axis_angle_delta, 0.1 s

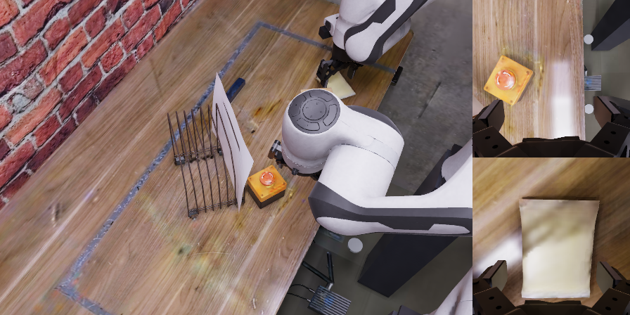R 432 -376 40, 0 2 -100, -61 -79 -1, 85. L 370 83 223, 4 -28 -96, -100 0 -4, 85. Camera 273 550 996, 26 -47 -84, -88 -48 0

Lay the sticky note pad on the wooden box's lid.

right position: 0.4 -0.9 0.3; rotation: -0.85 0.09 -0.53 0.9; gripper: 8.5
left position: -1.1 2.9 1.3; rotation: 0.50 -0.14 -0.85 3.0
